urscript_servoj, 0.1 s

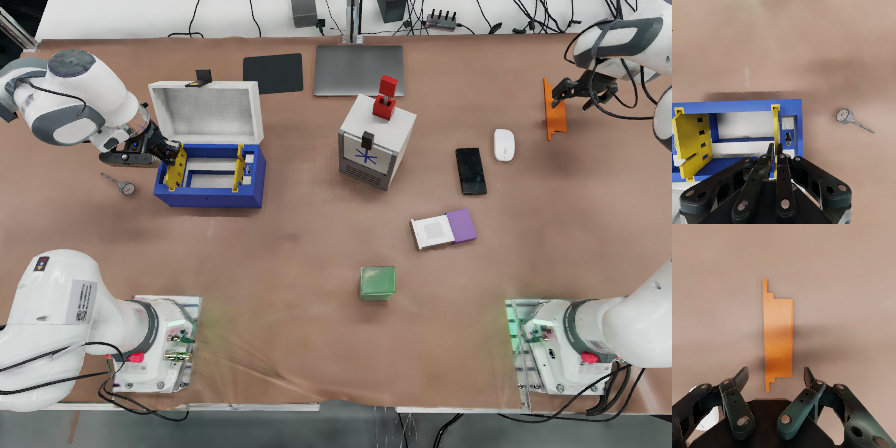R joints 12 36 -26 -104 21 136 -17, 636 -657 64, -1 0 -100, -13 -99 0, 85. L joints 91 74 -96 -143 76 99 129, 436 504 137, 1 0 -100, 3 100 0, 6. Camera -16 32 933, 31 2 -95, 0 -100 -2
servoj([0.2048, 0.6338, -0.4563, -1.8079, 0.3749, 2.3750, -0.3007]) # right
rq_move(0) # right
servoj([1.5913, 1.2851, -1.6725, -2.5010, 1.3301, 1.7359, 2.2525]) # left
rq_move(237) # left

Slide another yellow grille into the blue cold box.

servoj([1.5847, 1.2862, -1.6476, -2.5001, 1.3459, 1.7472, 2.2496]) # left
rq_move(254) # left
